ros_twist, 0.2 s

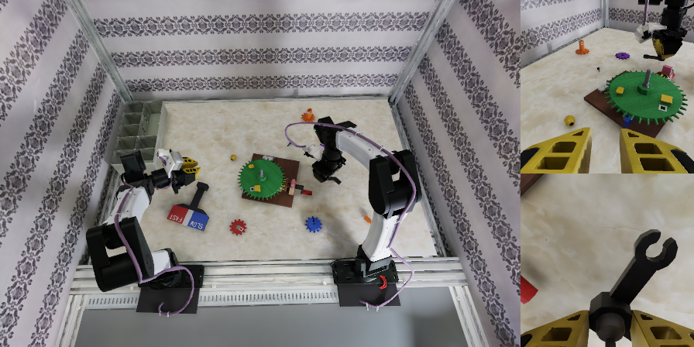R 325 -211 62, 0 0 -100, 65 -76 -1, 25. L 295 221 185, 46 -87 -20, -88 -47 1, 17. Camera -177 22 957, 50 0 -87, -2 -100 -1

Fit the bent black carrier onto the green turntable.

right_twist: {linear: {x: -0.123, y: 0.083, z: 0.103}, angular: {x: -0.02, y: 0.04, z: -0.78}}
right_gripper: {position: 0.014}
left_twist: {linear: {x: 0.000, y: 0.000, z: 0.000}, angular: {x: 0.00, y: 0.00, z: 0.00}}
left_gripper: {position: 0.017}
